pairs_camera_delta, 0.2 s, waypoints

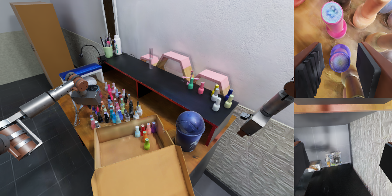R 459 142 651, 1 60 80, 78 -51 37, 72. L -352 57 913, 4 54 84, 100 4 -8, 32. Base. Head 0 37. Camera 676, 0 -80 -61

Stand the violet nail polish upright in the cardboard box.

L: position x=+0 y=+4 z=+2 rotation rx=+0.1 ry=-0.2 rz=+0.5 grip=-20 | base forward=+0 left=+0 turn_left=+0.0
